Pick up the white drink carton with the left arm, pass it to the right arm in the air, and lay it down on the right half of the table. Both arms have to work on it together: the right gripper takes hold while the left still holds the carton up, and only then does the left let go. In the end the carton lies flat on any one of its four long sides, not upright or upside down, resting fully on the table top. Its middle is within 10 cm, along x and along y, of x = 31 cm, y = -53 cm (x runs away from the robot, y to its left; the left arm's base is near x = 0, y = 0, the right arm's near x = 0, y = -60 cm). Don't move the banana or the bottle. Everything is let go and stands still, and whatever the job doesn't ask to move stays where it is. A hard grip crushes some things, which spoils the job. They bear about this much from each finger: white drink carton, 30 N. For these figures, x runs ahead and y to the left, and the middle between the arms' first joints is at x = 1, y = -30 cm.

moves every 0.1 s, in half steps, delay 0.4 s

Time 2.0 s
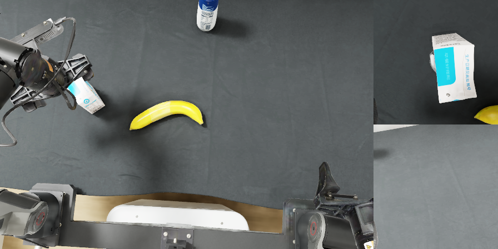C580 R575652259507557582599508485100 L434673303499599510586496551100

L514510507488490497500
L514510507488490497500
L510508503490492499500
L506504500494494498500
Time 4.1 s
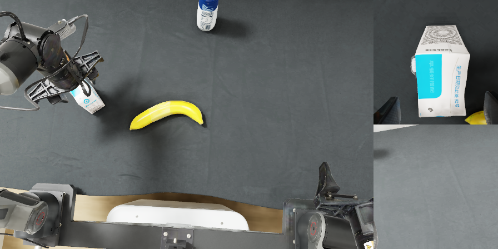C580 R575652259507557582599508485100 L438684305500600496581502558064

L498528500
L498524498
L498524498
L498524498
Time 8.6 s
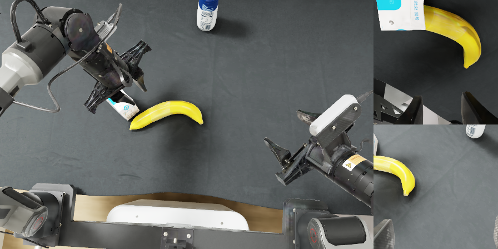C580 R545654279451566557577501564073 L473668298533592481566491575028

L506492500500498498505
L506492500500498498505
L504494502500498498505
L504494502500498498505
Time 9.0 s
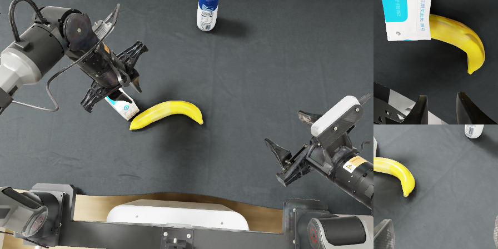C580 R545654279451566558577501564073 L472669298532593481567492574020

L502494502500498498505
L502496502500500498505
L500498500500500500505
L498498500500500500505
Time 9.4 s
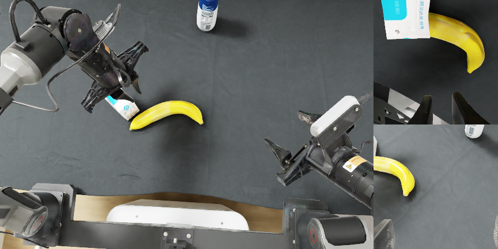C580 R545655279451566557577501564073 L472669298533593481566491574013

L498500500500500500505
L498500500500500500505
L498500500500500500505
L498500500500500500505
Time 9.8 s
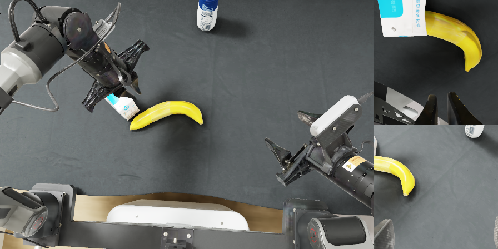C580 R545655279451566557577501564073 L473668298534592482566491575006

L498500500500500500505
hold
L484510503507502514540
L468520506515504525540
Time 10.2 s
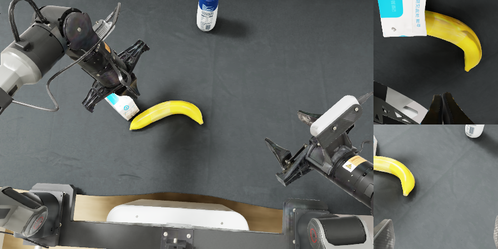C580 R545655279451566557577501564073 L473668298534592482566491575000

L457526510520506535540
L453526513522506537540
L463522512518504529540
L470522508513504523537
L478522505511504517521
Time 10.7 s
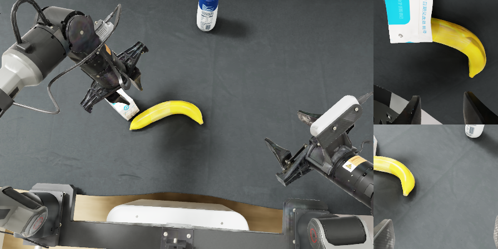C580 R545655279451566557577501564073 L469670298524596485568494573045

L480520505509502514507
L482520505509502514500
L484518505509502512500
L484518505509502512500
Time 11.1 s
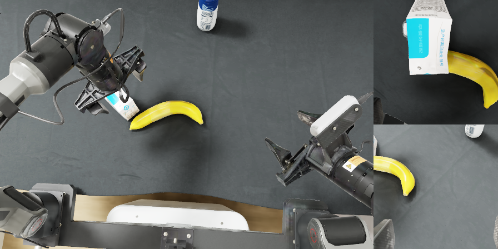C580 R545655279451566557577501564073 L464673300511599492570498571098

L484518505507502512500
L488514505507502510500
L492510502504502506500
L496508500
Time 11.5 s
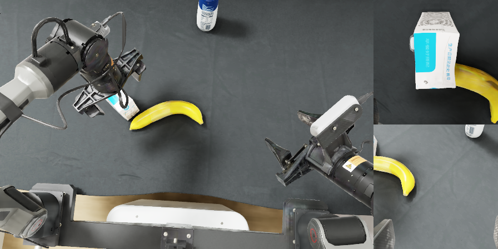C580 R545655279451566557577501564073 L462675300506600495571499571098

L498508500
L498506500
L496506500
L496506500
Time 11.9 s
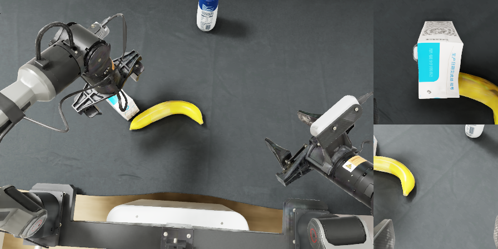C580 R545655279451566557577501564073 L461676301503600498571500570098

L498504500
hold
hold
hold
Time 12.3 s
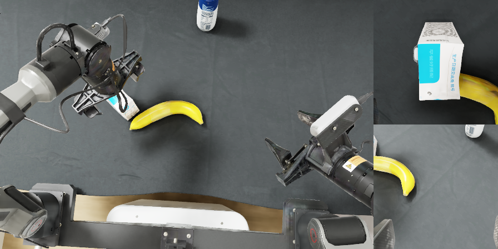C580 R545655279451566557577501564073 L461676301502600498571500570098

hold
L498528504498506502495
L498550506498512504495
L496560506498514504490
L498556506500510502490
L498546504500506502490
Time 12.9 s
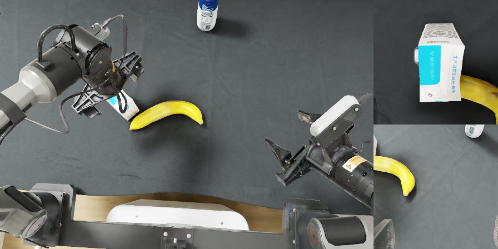C580 R545655279451566557577501564073 L461677301501600498572500570098

L500538504500504500490
L498532502500502500490
L498528500500502500490
L498524500498502500490
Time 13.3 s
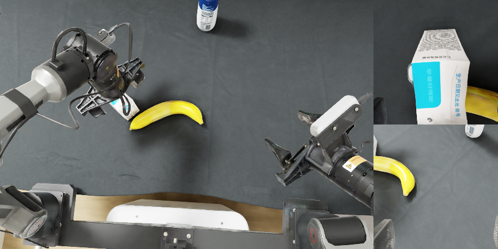C580 R545655279451566557577501564073 L460686301500600498575501567083

L498522502498502500492
L498522500
L498522500
L498518500
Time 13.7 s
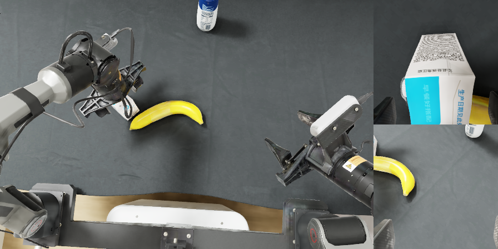C580 R545655279451566557577501564073 L460690301500600499575501566067

L498512500
L498506500
L498504500
L498504500
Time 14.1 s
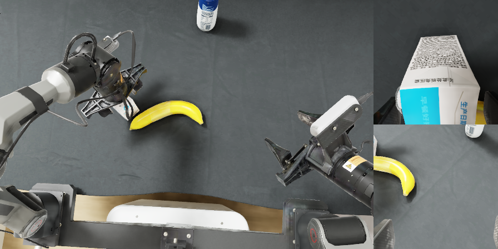C580 R545655279451566557577501564073 L460693301500600498575501566064

L496504500
L498504500
hold
hold
hold
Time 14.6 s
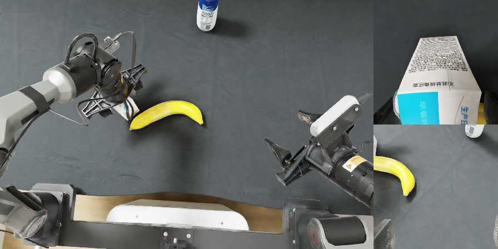C580 R545655279451566557577501564073 L460694301500600498575501566064

hold
R496502498500496500500 L500500500500500500495
R490504499500494500500 L500498500500500500495
R486504497500490502500 L500500500500500500490
R486506497500490502500 L500500500500500500490
R484506495502488502500 L500500500500500500490
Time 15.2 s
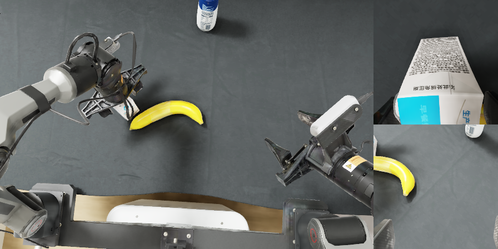C580 R545655279451566557577501564073 L460694301500600498576502565063

R484510493500488502500 L500500500500500500490
R483512491498488500500 L500500500500500500490
R483512491498488500500 L500500500500500500490
R485512491498488500500 L500500500500500500490
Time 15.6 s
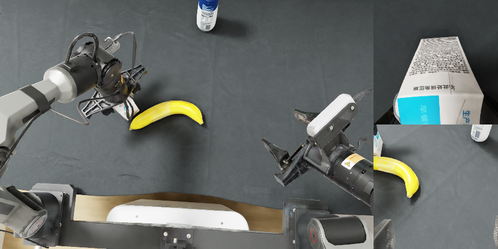C580 R543654279448565556573500568073 L460694301500600498576502565048

R483512489498488502500 L500500500500500500490
R483512489498488502500 L498470502500500500495
R485514489498488502500 L496440504500500500495
R487512489498490502500 L496416508502500500495
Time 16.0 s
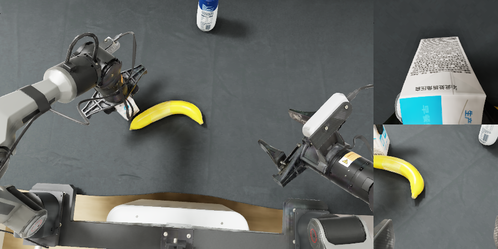C580 R541655279446564554570499571073 L460694301500600498576502565041

R485512487496490502500 L518404501498494492505
R487512487496490502500 L540406492493488482500
R487512487496490500500 L547420483491486478500
R487512487496490500500 L563432474489484477500
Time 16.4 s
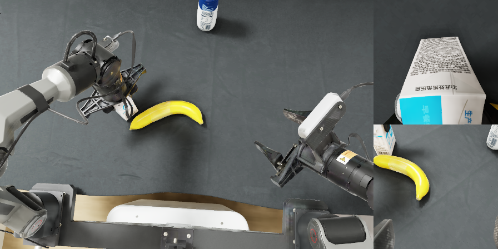C580 R539656279442563551565499576073 L459689302498600497576503565040

R487512487496490500500 L574442470487482477500
R487512487496490502500 L580448469487482477500
R485512487496488502500 L584454465487480475500
R483512487496488502500 L588460463485480475500
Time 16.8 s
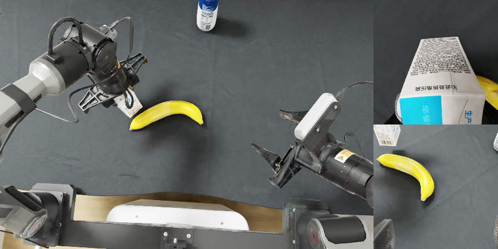C580 R538656278440563550563499577073 L464680301505600492573501569040

R485512487498490502500 L586464465485482475500
R487512487498490502500 L588464465485482475500
R485512487498490502500 L590466463483482475500
R485510487498490502500 L590466465485480475500
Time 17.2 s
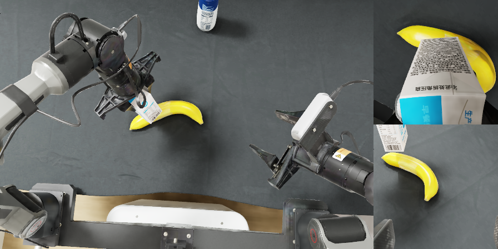C580 R536657278438563547560499580073 L475674296517598486566499575040

R485510487496490502500 L594466467485480475500
R487510487498490500500 L596466469484480473500
R487510487498490500500 L594468471486480473500
R485510485498488502500 L594468469486480473500
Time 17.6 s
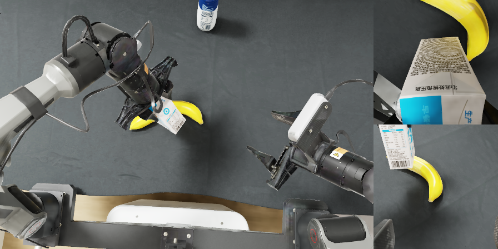C580 R535658277436562545557499582073 L487671290529593479559500581040

R485512487496488502500 L596466467484480471500
R485512487496490502500 L594466469484480473500
R465526490498484502500 L569470480491484478500
R449538491498480502500 L541472490495490486500
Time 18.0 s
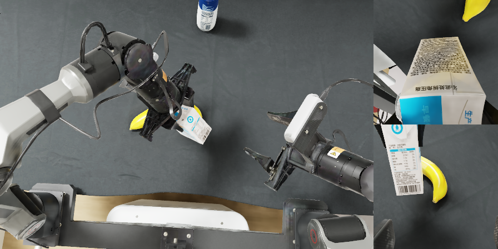C580 R533659277435562543554498584073 L500670284541588475551501586040

R452538495500482502500 L522474499499494490500
R460534502500490502500 L516476499500496492500
R466528506 L514476499500496492500
R470526506 L514476499500496492500
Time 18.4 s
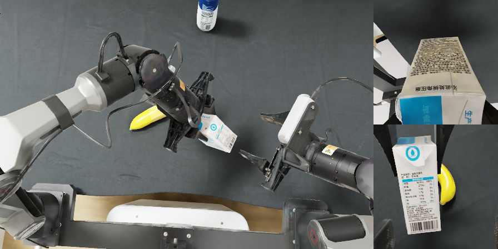C580 R528662276430562536546500589073 L512669280551581473543502590040

R476524505 L512478499500498494500
R482520503 L510482499
R484518499 L506486500
R484516497 L502492498
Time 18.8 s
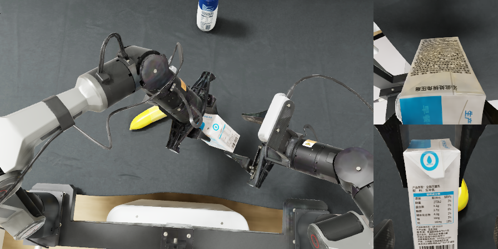C580 R522666278429561534543500590073 L512668280553581473542503591040

R486516497 L500494498
R486516497
R488514497
R492510494
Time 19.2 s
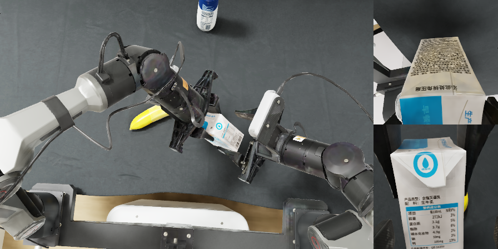C580 R520669279429562534543500590073 L514666280554580473542502591040

R496506492
R497504490
R497504490
R499504490
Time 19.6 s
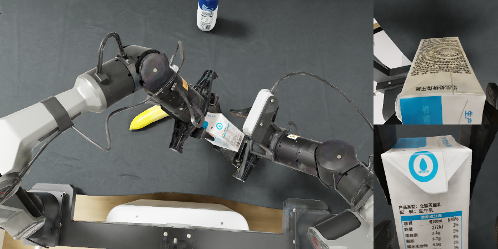C580 R518671280429562534544500590073 L514666280555580474542501591040

R500504492
R500502494
R498500496
hold
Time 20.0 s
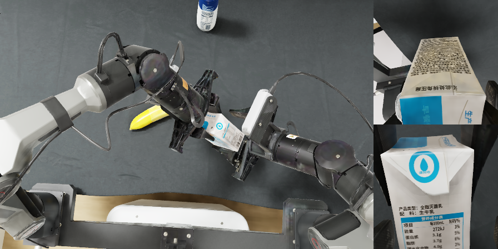C580 R518671280429562534543500590073 L514666280555580474542501591040

hold
R494502498500500500495
R490506499500500500495
R486510503500500500490
R490512507500502498490
R496510506502502498490
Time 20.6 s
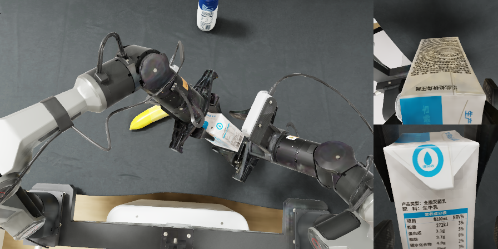C580 R518672279429562533543500590072 L514666280555580474542501591040

R500506506502502498490
R502504506502502498490
R502504506500502498490
R502504504500502498490
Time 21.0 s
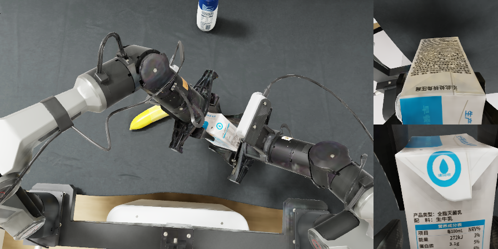C580 R515673279428562532542501591057 L514666280555580474542501591040

R502504504500502498490
R502502504500502498490
R502502504500502500490
R502502502500502500495
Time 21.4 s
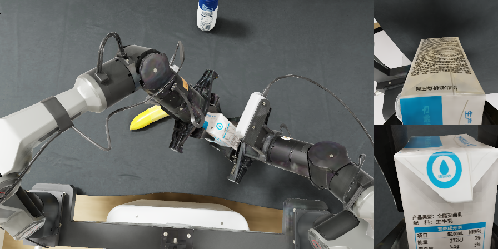C580 R515673279429562533542500591042 L514666279554580473542502591040

R502502502500502498495
R502502502500502498495
R502500502500502500505
hold
